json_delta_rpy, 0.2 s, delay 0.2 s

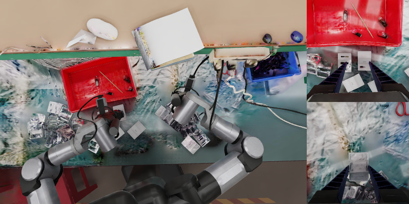R 319 -401 82, 26 -22 -94, -64 -77 0, 60. L 385 -20 83, 37 -5 -93, -14 -99 -1, 73. Camera 279 -217 1071, 7 -3 -100, -39 -92 0

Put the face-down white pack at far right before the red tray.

{"right": {"position": {"x": 2.7, "y": 18.3, "z": -0.1}, "rotation": {"roll": 0.0, "pitch": 0.1, "yaw": 2.4}, "grip": 0.19}, "left": {"position": {"x": 0.4, "y": 8.3, "z": 3.2}, "rotation": {"roll": -0.1, "pitch": -0.5, "yaw": 0.0}}}
